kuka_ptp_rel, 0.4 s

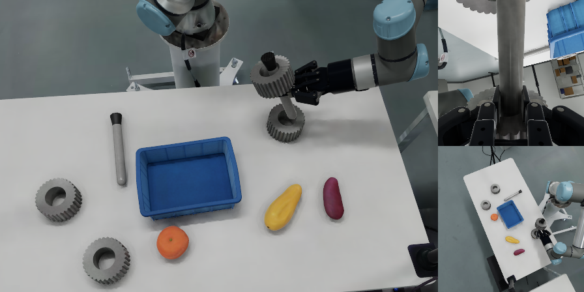R joints 176 -121 -86 -126 68 3, 262 374 160, 30 -86 -42, 95 23 21, 25. Camera 850 440 966, -42 -17 -89, -39 92 1

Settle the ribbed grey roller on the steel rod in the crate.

PTP_REL {A1 0.09, A2 -0.08, A3 -0.21, A4 -0.73, A5 -0.32, A6 -0.91}
GRIP(0.4)
